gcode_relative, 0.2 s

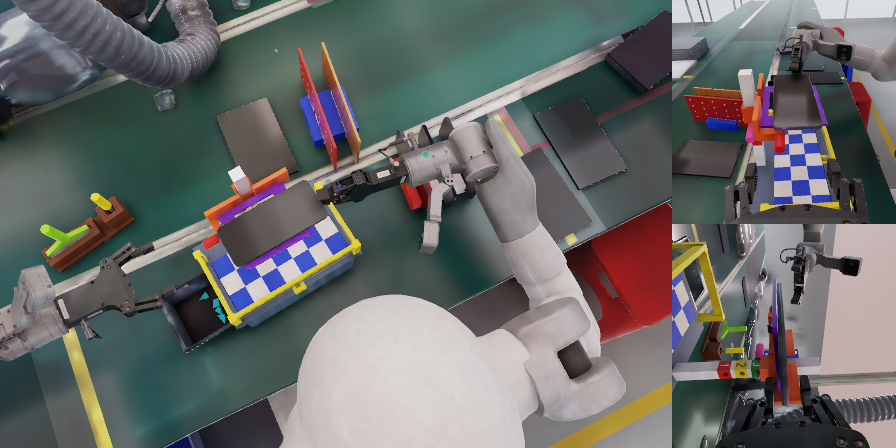R 355 -65 250, 11 99 1, -2 -1 100, 23. L 345 221 285, 11 -96 -26, -99 -11 1, 67. Camera 90 43 1037, 26 -12 -96, -42 -91 0

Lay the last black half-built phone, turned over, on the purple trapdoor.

T1 G91 G1 X-0.8 Y-7.7 Z1.4 A-0.2 B0.0 C-0.1 S24.3
T2 G91 G1 X0.0 Y0.0 Z0.0 A0.0 B0.0 C0.0 S67.5
